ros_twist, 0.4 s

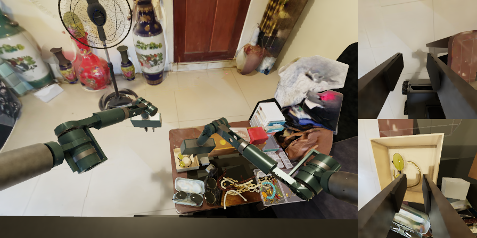R 520 -60 70, 8 20 -98, 17 -97 -19, 23. L 677 178 87, 18 0 -98, 0 -100 0, 35. Base. Camera 108 0 913, 62 1 -79, 1 -100 0

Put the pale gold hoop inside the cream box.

right_twist: {linear: {x: -0.006, y: 0.005, z: 0.004}, angular: {x: 0.01, y: 0.00, z: 0.01}}
right_gripper: {position: 0.024}
left_twist: {linear: {x: 0.000, y: 0.000, z: 0.000}, angular: {x: 0.00, y: 0.00, z: 0.00}}
left_gripper: {position: 0.034}
cmd_vel: {linear: {x: 0.000, y: 0.000}, angular: {z: 0.000}}
